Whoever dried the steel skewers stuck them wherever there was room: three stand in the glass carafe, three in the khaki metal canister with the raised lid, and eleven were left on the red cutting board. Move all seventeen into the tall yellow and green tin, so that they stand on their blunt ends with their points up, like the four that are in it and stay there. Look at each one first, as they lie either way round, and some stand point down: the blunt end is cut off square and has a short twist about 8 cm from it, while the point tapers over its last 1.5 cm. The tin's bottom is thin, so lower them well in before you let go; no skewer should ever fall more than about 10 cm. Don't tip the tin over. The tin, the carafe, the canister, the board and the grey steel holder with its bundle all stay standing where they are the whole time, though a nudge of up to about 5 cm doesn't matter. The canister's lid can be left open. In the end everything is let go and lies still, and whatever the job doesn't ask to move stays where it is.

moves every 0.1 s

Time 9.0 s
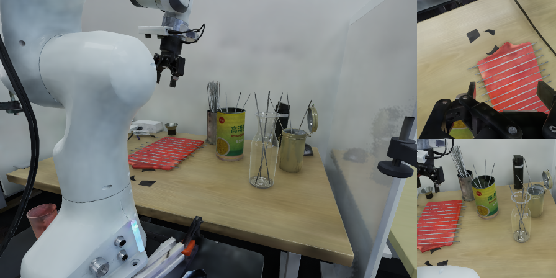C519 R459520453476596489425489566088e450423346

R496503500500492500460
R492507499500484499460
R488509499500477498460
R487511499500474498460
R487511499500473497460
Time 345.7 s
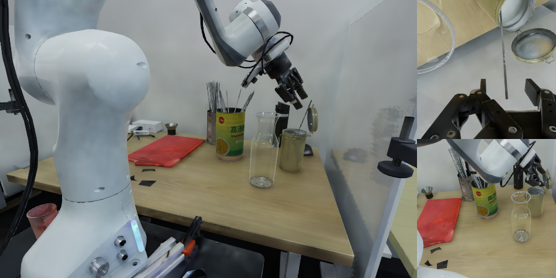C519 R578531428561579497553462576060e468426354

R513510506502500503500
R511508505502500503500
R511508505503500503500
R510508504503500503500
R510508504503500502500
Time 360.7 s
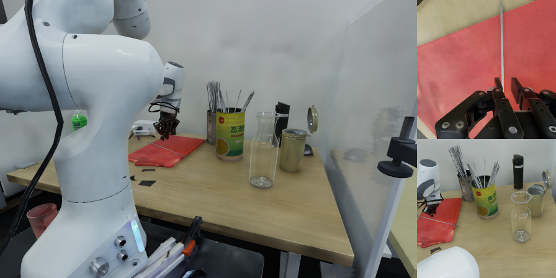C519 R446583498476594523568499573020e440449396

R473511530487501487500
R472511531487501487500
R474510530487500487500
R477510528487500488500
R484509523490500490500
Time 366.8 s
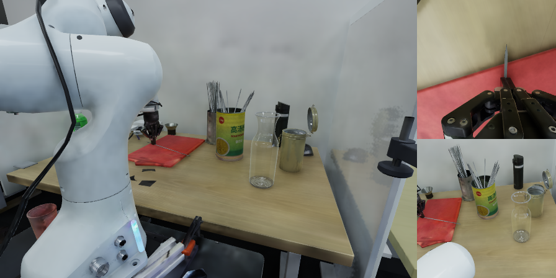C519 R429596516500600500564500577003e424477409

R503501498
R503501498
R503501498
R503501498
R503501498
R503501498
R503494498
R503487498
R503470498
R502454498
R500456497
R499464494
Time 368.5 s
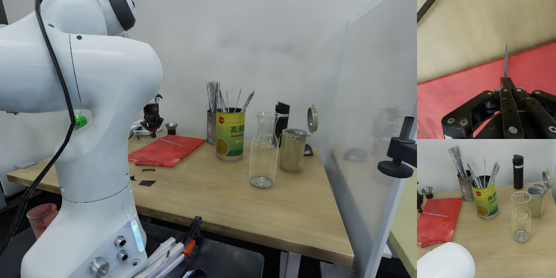C519 R430587517500600501563500577003e426472408

R500490493
R499493495
R498497497
hold
R500503500
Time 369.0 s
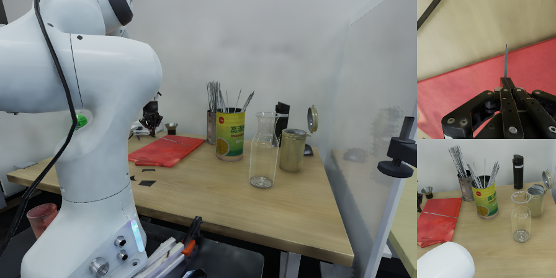C519 R429584515500600500564500577003e425469406

R501503502
R501502503
R501501504
R501501504
R500501504
R500501504
R500501504
R508478507506503502497
R516456511511507504497
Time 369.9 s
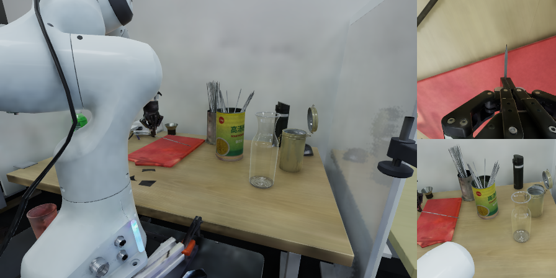C519 R431582517501600503565498576003e425468405

R522435511514510506497
R524422505515512509497
R523418500516512511497
R521420497516512512497
R521423496517512512497
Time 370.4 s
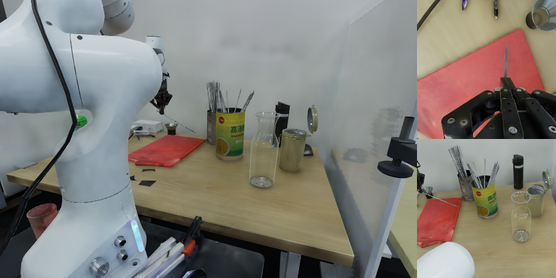C519 R442555524497597524575486565003e431453397

R521425496517512511497
R523427495517513511497
R524428494517513511497
R528429493517513511497
R531430491518513511497
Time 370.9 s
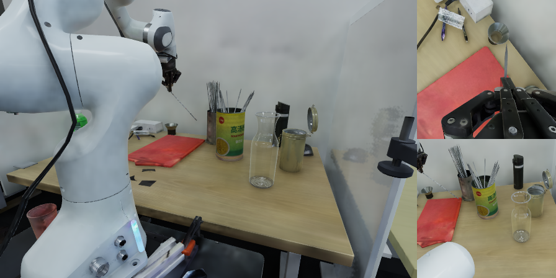C519 R453526527494588547585480549003e438439385

R536432489518513512497
R539434487519513512497
R543437484519513511497
R545439482519512511497
R548442479519511510497
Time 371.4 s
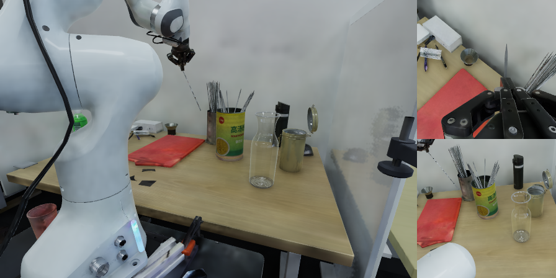C519 R471501525495573568594481527003e446431372

R550445477519511510497
R553448474519511509497
R554451473519511509497
R548459474517509507497
R541466475515508506497
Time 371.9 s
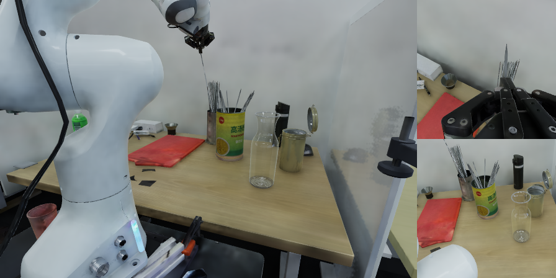C519 R493483518501554584599486508003e453427362

R536472478513507505497
R524480483510505503497
R525482483509505503497
R528481483509505503497
R534479481511506504497
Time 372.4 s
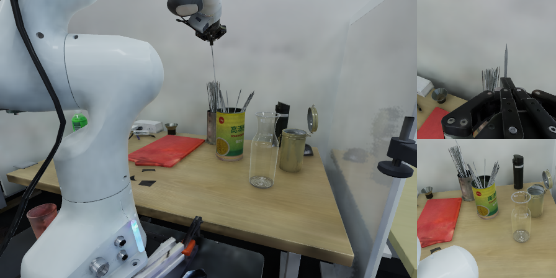C519 R505475512505544590600491498003e456425357

R529481484509505503497
R532480483510505503497
R534479484511506503497
R538479483512506504497
R531481487510505503497
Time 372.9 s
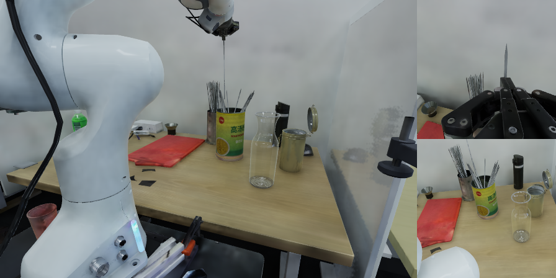C519 R519471505512534593599496488003e458425353

R527494487510503502497
R523508486509503502497
R522516485508502502497
R515528486506501501497
R508535488504500500497
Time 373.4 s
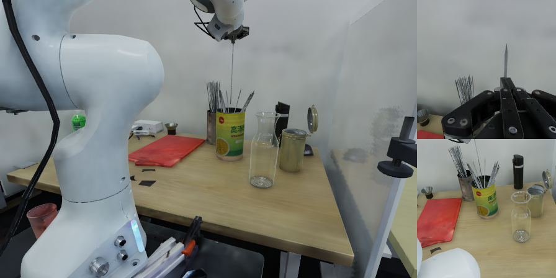C519 R527476499516527595599500484003e460424352

R501541490503499500497
R499533494
R500534495
R501536494
R502541493
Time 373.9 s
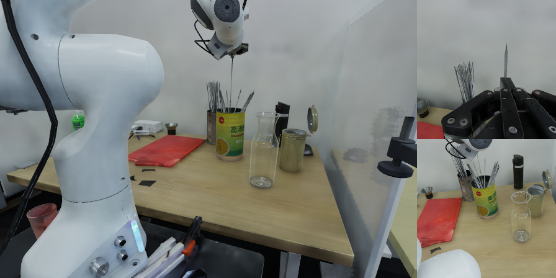C519 R526491496515526595599501485003e460425353

R503534494
R503535494
R503536493
R503539493503501499497
R504533494
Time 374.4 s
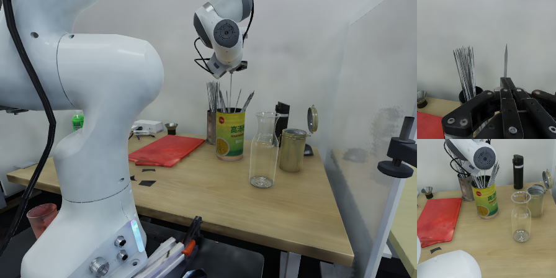C519 R525507493514527595599501485003e460426357

R504529494
R505524496
R505520496503501499497
R505517497502501499497
R506513497502501498497
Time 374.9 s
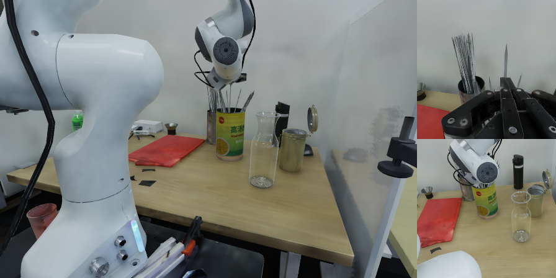C519 R525517491514527595599501486003e460427361

R506510498503501498497
R506508499503502499497
R506507498503502499497
R506506499503502499497
R506506499503501498497
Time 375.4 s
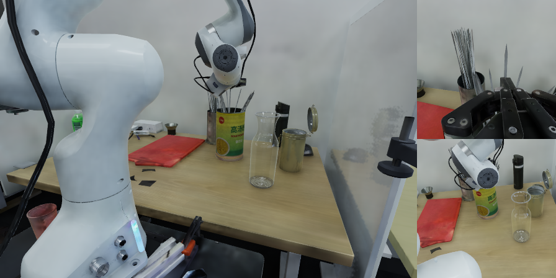C519 R524521490514527595599501486003e460428363

R507504499503501498497
R507501499503501498497
R507499500503502499497
R507497500503502499497
R507496501503502499498
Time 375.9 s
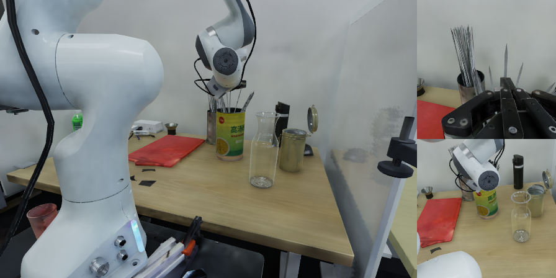C519 R525523490514527595599501486003e460428364

R506496501503502499498
R505497500
R504498500
R502499500
hold
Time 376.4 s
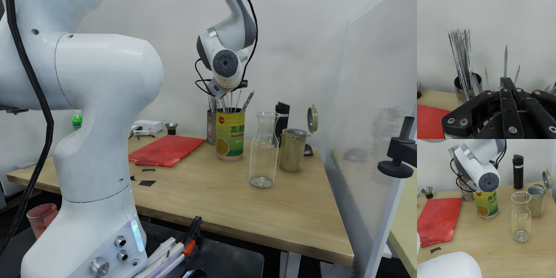C519 R526522490515524596599500484003e461428364

hold
hold
hold
R499500500499500500540
R499500499499500500540
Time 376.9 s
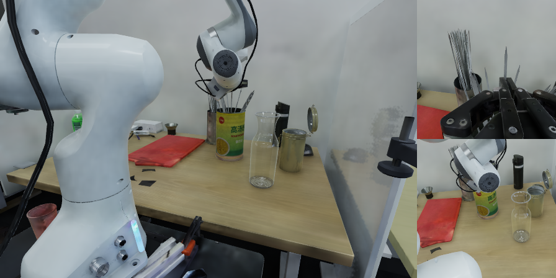C519 R526522490515524596599500484010e461428363

R498496489498500500540
R496491479497500500540
R495482468489500501537
R492472461481499503529
R490461458477499505520
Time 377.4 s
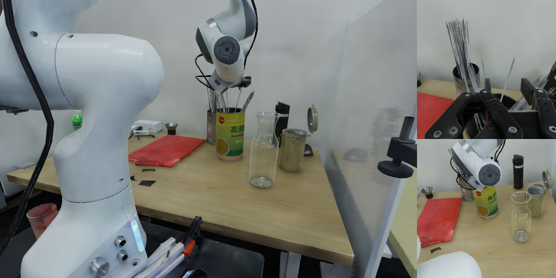C519 R527521483515536592599499484053e461426357

R487458461477499505511
R490463472483501503500
R491473476486501503500
R491480478487502503500
R493483478488502503500
